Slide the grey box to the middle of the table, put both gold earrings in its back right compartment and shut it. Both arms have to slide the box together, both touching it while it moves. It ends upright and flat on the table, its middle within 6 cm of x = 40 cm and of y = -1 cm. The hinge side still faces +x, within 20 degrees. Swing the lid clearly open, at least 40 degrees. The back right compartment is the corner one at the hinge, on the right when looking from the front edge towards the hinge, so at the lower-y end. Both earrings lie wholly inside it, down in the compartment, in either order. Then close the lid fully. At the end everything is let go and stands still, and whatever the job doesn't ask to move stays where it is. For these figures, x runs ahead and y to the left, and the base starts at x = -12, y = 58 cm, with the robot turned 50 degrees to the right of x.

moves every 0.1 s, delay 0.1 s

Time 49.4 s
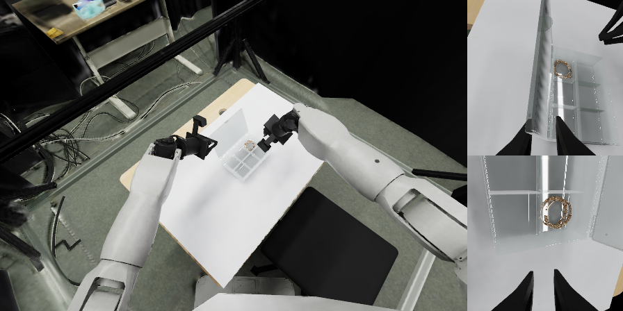C561 R533693375470592525431461560018e600621267 L481684362560560553576477439021e432645226 E500560

R530488504 L511495490508500510500
R534488505499500498500 L514498487507501510500
R536488504498500497500 L514500487508500512500
R531488504 L513499488507500509500
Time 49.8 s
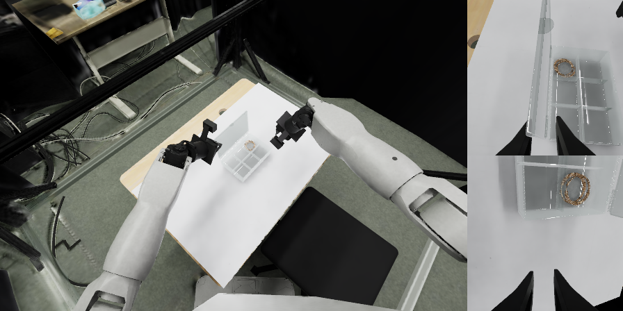C561 R546690374473594522429465561018e607619266 L485682359550562561578498438021e433646220 E500560

R518491505 L514501487508501510500
R506495503 L514502488511500514500
R500497501 L517503486511500515510
R497497501 L517506484510501515510
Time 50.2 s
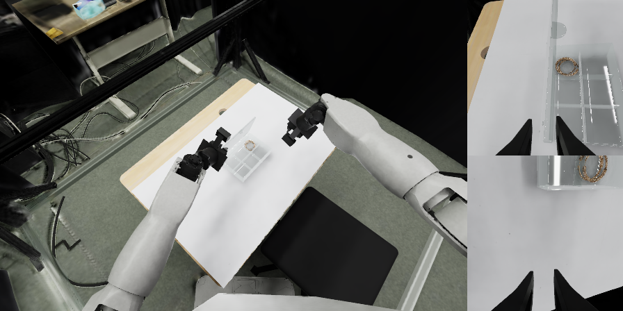C561 R553688376475594523429466562018e610617266 L491682354539560570576521439025e433647214 E500560

R497497501 L514508487511500515513
R498498501 L513508488512500515508
R500498501 L513511488511500515510
R500498501 L514514487511500515507
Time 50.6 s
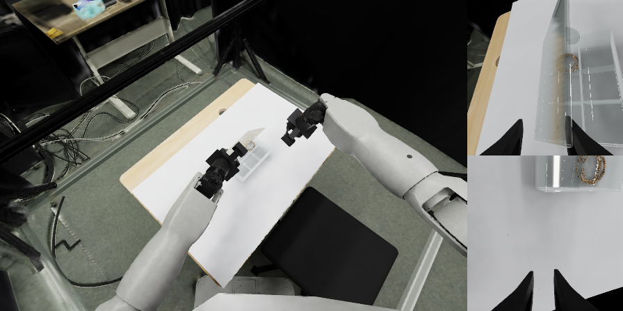C561 R552687376475594523429466562018e610617266 L497685349526553580569548445040e434647209 E500560

L513517489511500515500
L513520488510500515500
L510522490505500509500
L508522493
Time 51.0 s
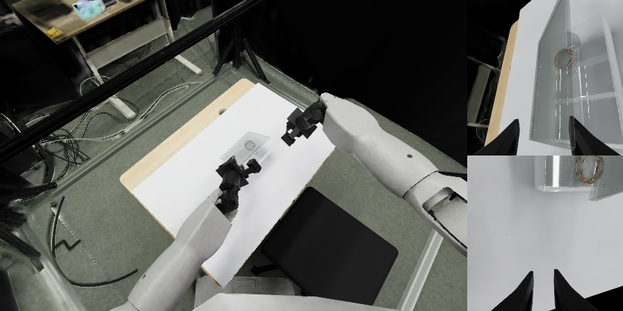C561 R552687376474594523429466562018e610617266 L502692345518546587557567453043e437647206 E500560

L504517497
L503514497
L499507494
L495503491
